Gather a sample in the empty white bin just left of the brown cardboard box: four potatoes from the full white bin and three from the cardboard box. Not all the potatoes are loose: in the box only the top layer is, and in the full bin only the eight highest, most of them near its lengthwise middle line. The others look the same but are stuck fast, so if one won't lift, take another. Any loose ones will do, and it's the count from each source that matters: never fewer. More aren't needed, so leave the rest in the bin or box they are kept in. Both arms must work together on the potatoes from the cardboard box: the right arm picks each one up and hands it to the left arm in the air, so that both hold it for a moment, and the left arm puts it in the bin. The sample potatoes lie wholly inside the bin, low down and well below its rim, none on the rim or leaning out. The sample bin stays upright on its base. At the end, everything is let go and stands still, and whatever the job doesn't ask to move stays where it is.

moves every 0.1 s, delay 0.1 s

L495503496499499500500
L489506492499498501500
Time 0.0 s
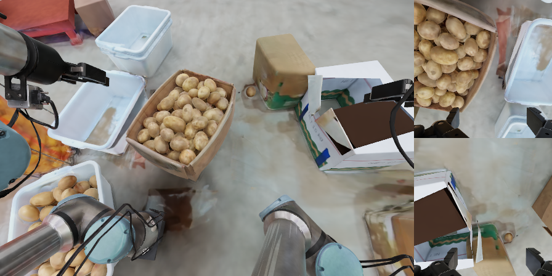C564 R602585310502588547401497511087 L419582327504586551400499509088

L473515480494493504500
L458523469489487506500
L439534455481478511500
L425541444474470515500
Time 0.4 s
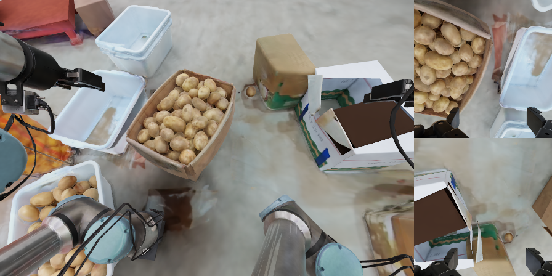C564 R602585310502588547401497511087 L414585324499588547400497504088

L415546436469464518500
L409548431466461520500
L406549428464459521500
L405548426463458522500
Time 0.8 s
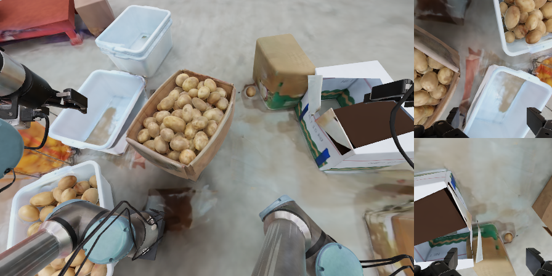C564 R602585310502588547401497511087 L394596310477595521404481480088

L412545430467463519500
L419541435471467517500
L436532448479476512500
L451525460486484508500
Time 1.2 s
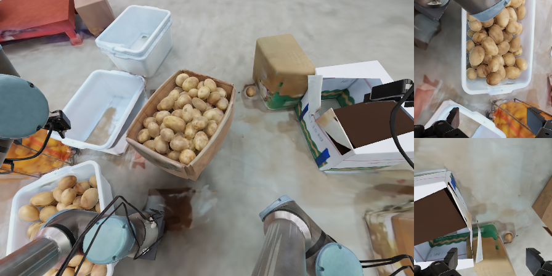C564 R602585310502588547401497511087 L373607294460591485419458459088

L469516474491490505500
L481510484495495503500
L490506492497498501500
L495503496
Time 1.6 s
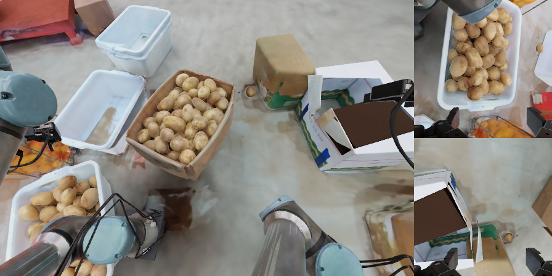C564 R602585310502588547401497511087 L364612286458586472426450455088

L498502498
hold
hold
hold
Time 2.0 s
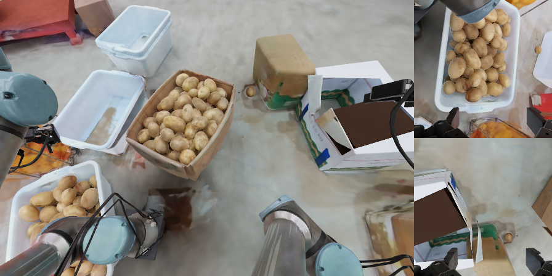C564 R602585310502588547401497511087 L363612285458586471426449456088

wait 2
L496502495501498500500
L493505489502497500500
L482514473506489498500
L472522458510481496500
L462531442516469493500
L455538430520459491500
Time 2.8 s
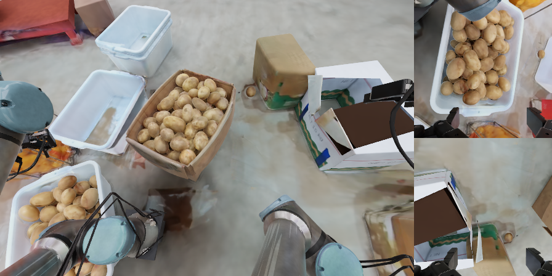C564 R602585310502588547401497511087 L359615280461588472429452448088

L450542422524452489500
L447544417526447488500
L445545415527445488500
L444545414527444488500
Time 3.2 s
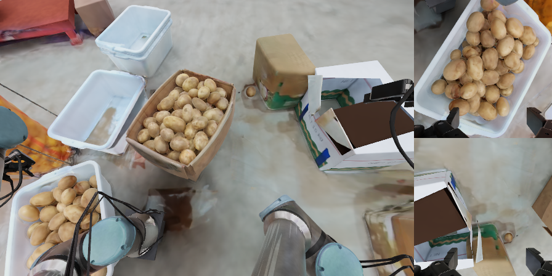C564 R602585310502588547401497511087 L347625262480595477451470418088

L447543418525449490500
L449541422523454491500
L459533436517466493500
L468526450512477495500
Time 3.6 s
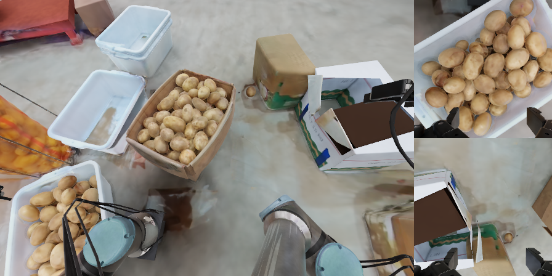C564 R602585310502588547401497511087 L335634245495599490485490402088

L478516467508486498500
L487509481504493499500
L493504490502496500500
L496501496
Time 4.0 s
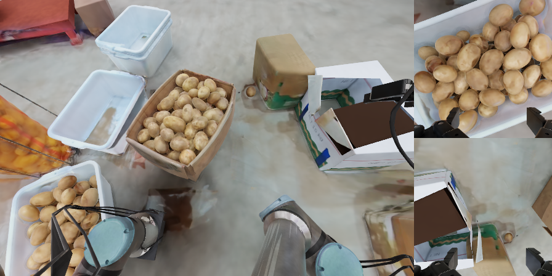C564 R602585310502588547401497511087 L328641234500600500504500400088

L498500498
hold
hold
hold
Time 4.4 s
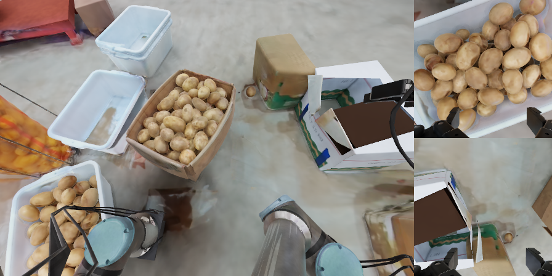C564 R602585310502588547401497511087 L327641233500600500506500400088

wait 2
L503505497501503500500
L506510493501505499500
L515524483503517499500
L523536475505527498500
L529546467507540498500
L534554462509549497500
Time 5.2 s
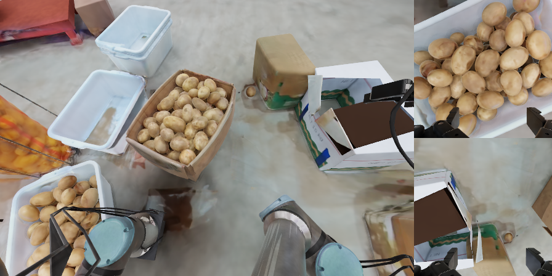C564 R602585310502588547401497511087 L330645229500600502494502400088

L537558458510555497500
L539560457511558497500
L539560457511557497500
L539559457511555497500
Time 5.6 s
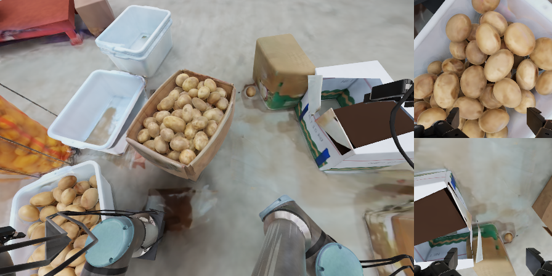C564 R602585310502588547401497511087 L338659220506599509453511412088

L533550464509542498500
L527541471506531498500
L518528481504519499500
L512517489502511499500
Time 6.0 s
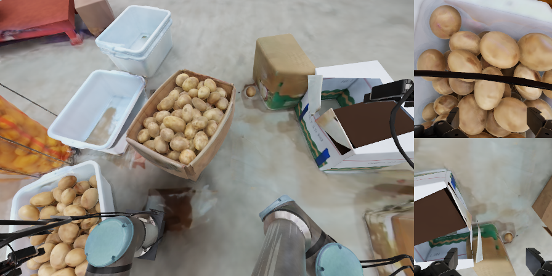C564 R602585310502588547401497511087 L345671211512598513425518437088

L507509494501505499500
L504505497
L503503498
L502502499
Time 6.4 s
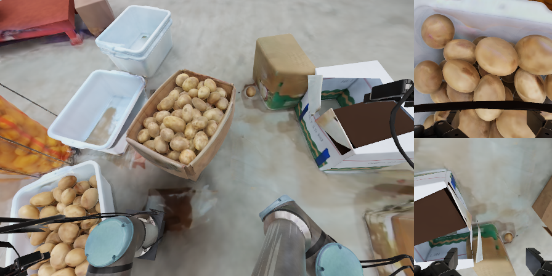C564 R602585310502588547401497511087 L347674209513598514421519442088

hold
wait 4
L498499507
L496499515500501501500
L491499535499503503500
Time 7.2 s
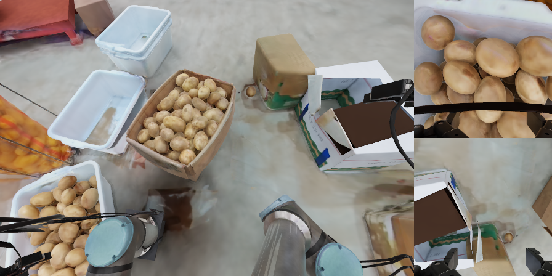C564 R602585310502588547401497511087 L348674209514598514421519442088

L487498554498504505500
L481497578497507508500
L477497596496510511500
L474497609495512513500
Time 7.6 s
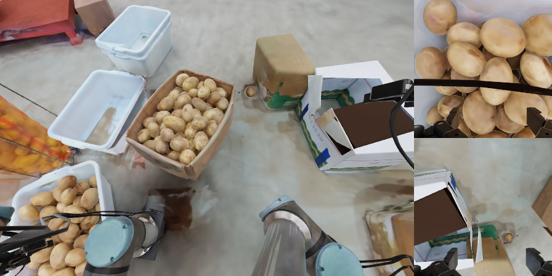C564 R602585310502588547401497511087 L345674220511599512418516445088

L473497617495513514500
L473496621495513515500
L473496623495514515500
L475496615495512513500
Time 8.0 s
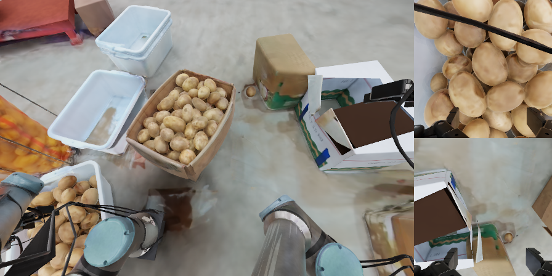C564 R602585310502588547401497511087 L338673247501600507412504453088

L476496608496511512500
L481497586497508509500
L486498567498505506500
L491498544499503504500
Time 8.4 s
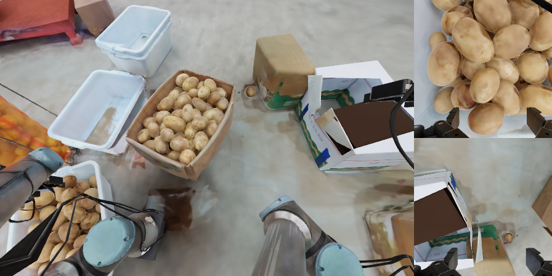C564 R602585310502588547401497511087 L333673272491600503408493461088

L495499527
L497499515
L498499507
L498499504
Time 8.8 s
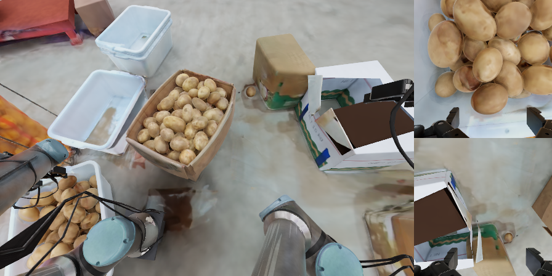C564 R602585310502588547401497511087 L331673280489599503407491463088

L499499502
hold
hold
hold
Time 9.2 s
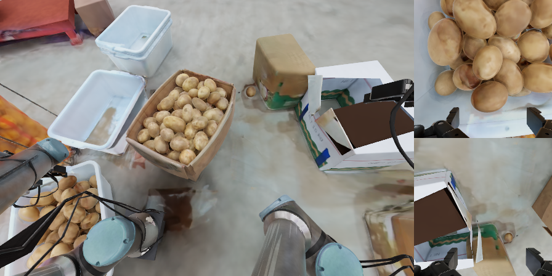C564 R602585310502588547401497511087 L331672281489599503407491463088

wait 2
L499506500
L498513500500499500500
L497530500500497500500
L496546499500496499500
L495552499500496499500
L495553499500497499500
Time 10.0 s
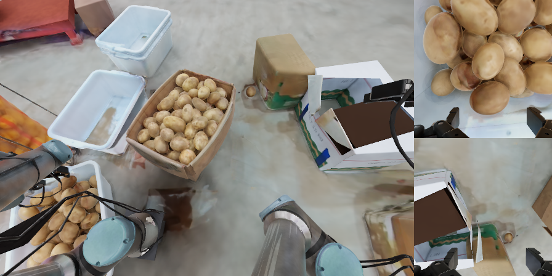C564 R602585310502588547401497511087 L330678282489599503408491462088

L496545499
L497538499
L498526499
L499517499
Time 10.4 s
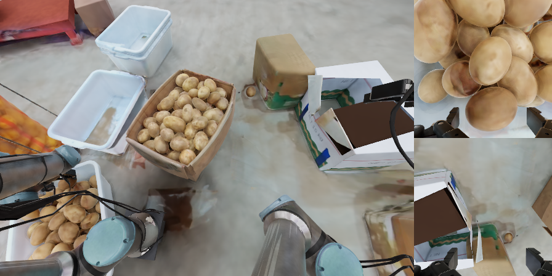C564 R602585310502588547401497511087 L329688282489599503409491460088

L500510499
L501505499
L501502499500500500460
L501500499500500500460
